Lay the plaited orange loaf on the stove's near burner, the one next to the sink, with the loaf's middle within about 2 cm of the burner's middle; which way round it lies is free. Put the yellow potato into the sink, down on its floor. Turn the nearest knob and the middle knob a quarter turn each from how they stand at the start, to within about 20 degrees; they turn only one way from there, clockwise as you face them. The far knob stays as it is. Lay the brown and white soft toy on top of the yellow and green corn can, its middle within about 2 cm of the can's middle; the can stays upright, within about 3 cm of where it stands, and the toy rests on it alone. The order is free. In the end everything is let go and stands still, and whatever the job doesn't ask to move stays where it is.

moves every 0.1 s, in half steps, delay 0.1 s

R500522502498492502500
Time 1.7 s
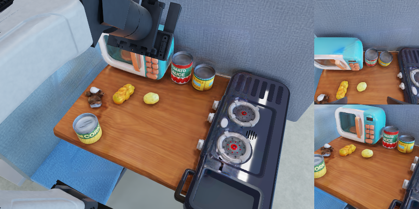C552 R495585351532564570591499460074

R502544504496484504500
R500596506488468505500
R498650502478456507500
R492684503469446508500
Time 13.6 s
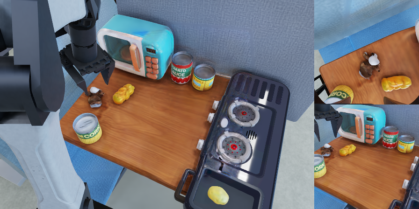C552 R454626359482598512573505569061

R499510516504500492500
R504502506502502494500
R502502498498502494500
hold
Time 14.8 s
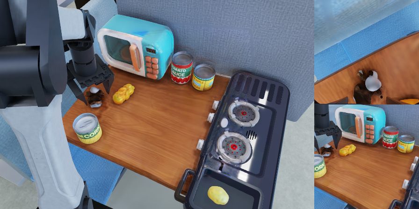C552 R453642363486598516579501561071

R492516500
R494508498
R494504498
R494502500
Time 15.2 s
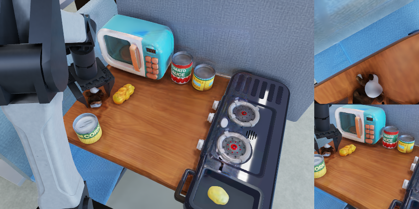C552 R452644363486598516580502560071

R494502500
R494502500
R494500500
hold
hold
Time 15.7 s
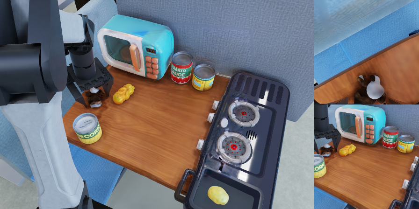C552 R452644363487598515580501560071

hold
hold
R500500500500498500495
R500500500500498500495
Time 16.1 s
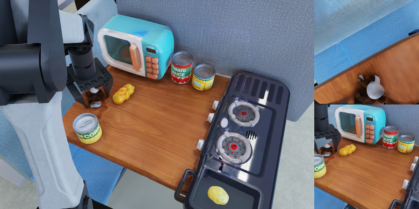C552 R452644363488598515580501560067

R500500500500498500489
R500500500500498500489
R500500500500500500489
R500500500500500500489
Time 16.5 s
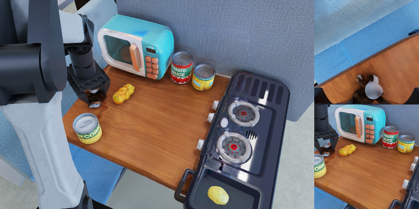C552 R452644363488598515580501560048

R500500500500500500489
R500500500500500500489
R500500500500500500495
R500500500500500500495
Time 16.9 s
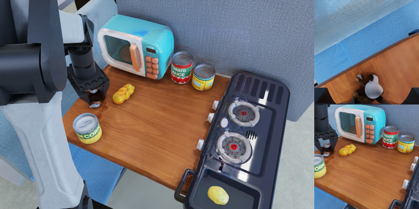C552 R452645363488598515580501560044

R500476500500500500495
R500450500500500500505
R501406486
R499366484512500501500
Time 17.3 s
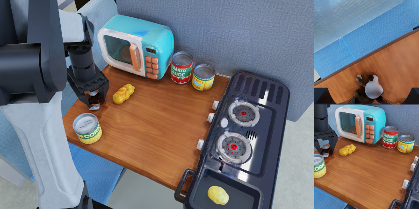C552 R452642359488599508580505560044

R499364444518500501500
R499382414524500501500
R501428382516500501500
R502468368
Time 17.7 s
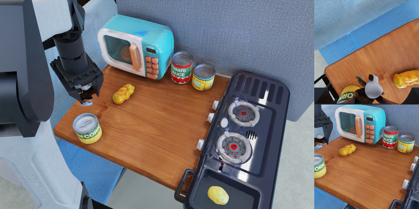C552 R452625345487598514579501561044

R502504408
R501522446
R501528480506502500500
R501526490
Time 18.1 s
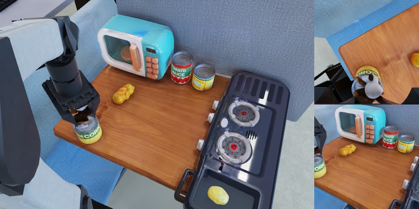C552 R452629333488598513579502561044

R500508498506502500500
R500496500506502500500
R500492500
R500492500
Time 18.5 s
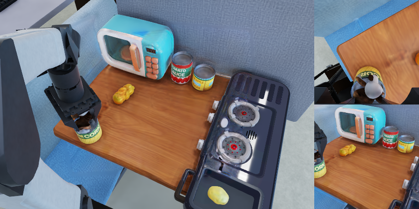C552 R452631332488598513579502561044

R500492500
R500492500
R500494500
R500494500
R500494502
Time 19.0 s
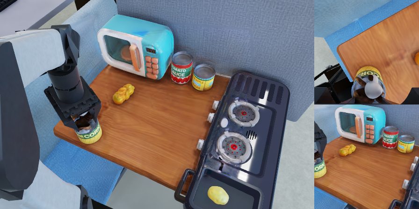C552 R452631332488598515579501561044

hold
hold
hold
hold
R500498500500500500528
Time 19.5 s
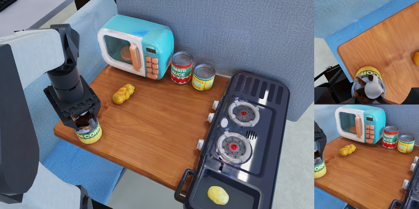C552 R452630332488598515580501561044

R500498500500500500528
R500500500500500500517
hold
hold
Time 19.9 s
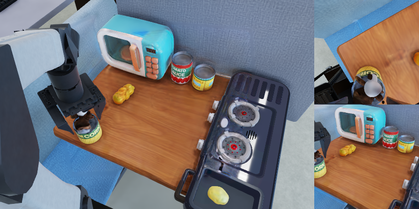C552 R452630332488598515580501561072

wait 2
R500474500
R500450498
R509420521510518505500
R515400549521534509500
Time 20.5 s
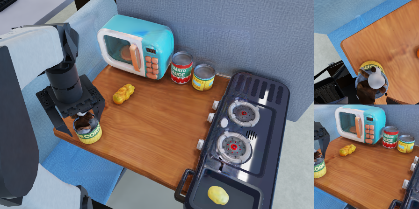C552 R452625330488598513580502560072

R527432574533564512500
R539470585537586514500
R543502583537600514500
R544516571533608512500
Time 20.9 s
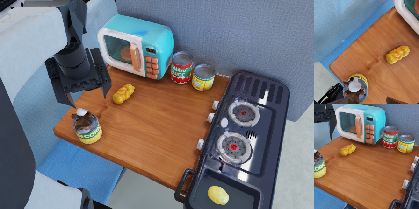C552 R459616348494589544598497520072

R546526559530612508500
R552526559530616502500
R555538554526608496500
R551560543520598493500
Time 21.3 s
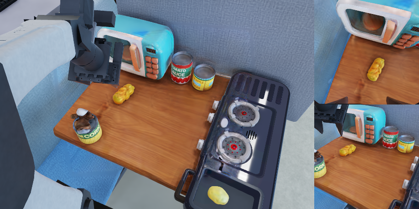C552 R466617360517579559596500472072

R535578516506566494500
R522578497498540496500
R515552491494522498500
R506534492494510498500
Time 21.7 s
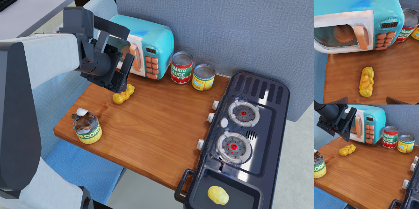C552 R470625362534575556585500448072

R502524496494506498500
R500524494494502500500
R500524494492502500500
R498524494492500500500
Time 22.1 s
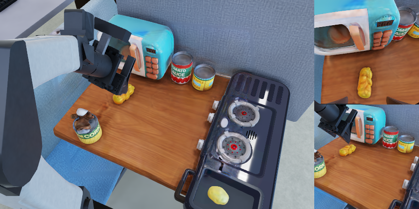C552 R470626362536575556584500446072

R498520494494500500500
R498512496
R500504498
hold
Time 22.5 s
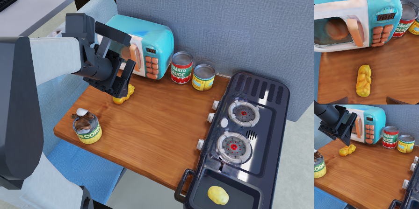C552 R470628361536576554584499446072

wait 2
R501514510500502500495
R503528520500506500495
R508552529498508500494
R512562535498510500500
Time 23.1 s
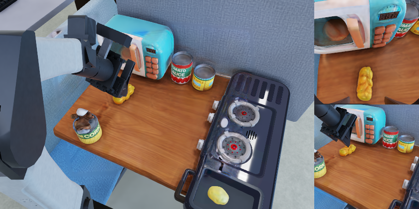C552 R470633365537576553583499444065

R516556533498508500500
R520544527
R518522527
R518510525
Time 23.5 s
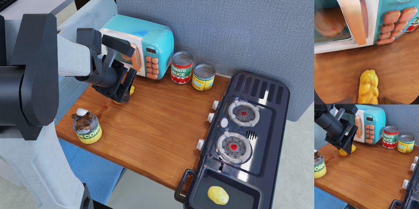C552 R471644368538577551582497443061

R517500521
R517498519
R515498513
R513498513
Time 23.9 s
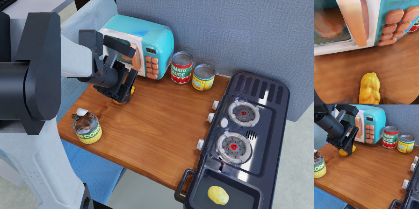C552 R471644369538577551582498442061

R515498513
R515498513
R515498513
R515498513
R513494511
R513492511
R513492511
R513492511
R513492511
R513492511
R511492511
R509492511
R507492508
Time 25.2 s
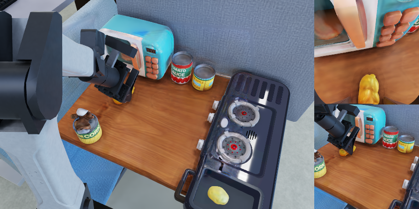C552 R473644370538577551581498441061

R502492506
R500494504
R498496502
hold
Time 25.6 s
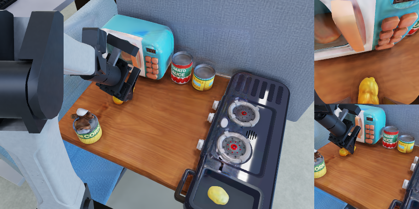C552 R473643370539577551581499441061

hold
R498498502502498500495
R498498502502498500495
R498498500502500500489
R498498500502500500489
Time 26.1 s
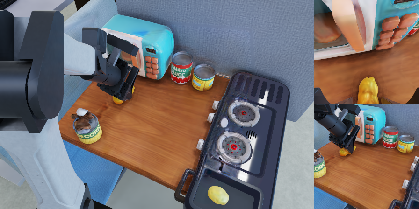C552 R473643370539577551581498442053

R498498500502500500495
R498498500502500500489
R498498500500500500489
R498500498500500500489
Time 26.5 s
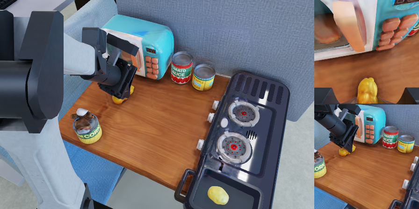C552 R473643371539576552581498442035

R500500498500500500489
R500500498500500500495
R500500498500500500489
R500500498500500500495
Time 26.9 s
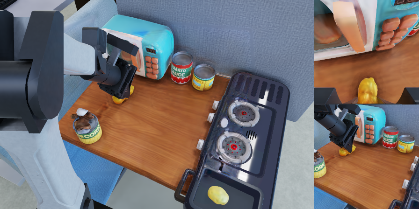C552 R473643371539576552581498442034

R500500498500500500495
R500476498500500500495
R500450498500500500505
R529418482
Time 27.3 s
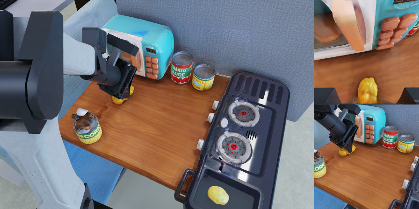C552 R473643368539579548581496442034

R557388482510500501500
R597400462512500501500
R620430445510496499500
R625466422502492500500
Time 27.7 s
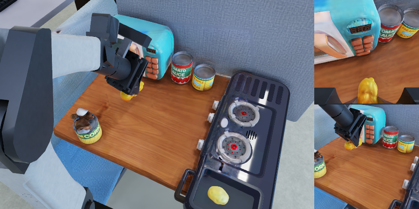C552 R488627362542575551578500437034

R618492405496488502500
R612498405494484504500
R610492409498482502500
R608490413498480502500
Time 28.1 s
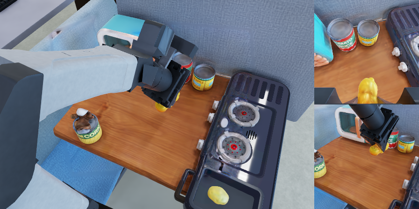C552 R515624342544576548575499434034

R606490412498478502500
R609484421500478502500
R623474431504478498500
R618486439504480498500
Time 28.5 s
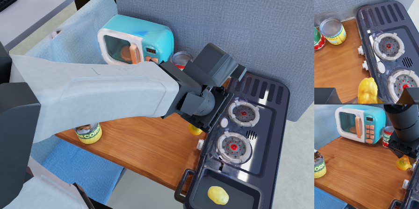C552 R532623327542577548576499435034

R608500443504480498500
R570526466502482500500
R541542487502484500500
R516544503502486500500
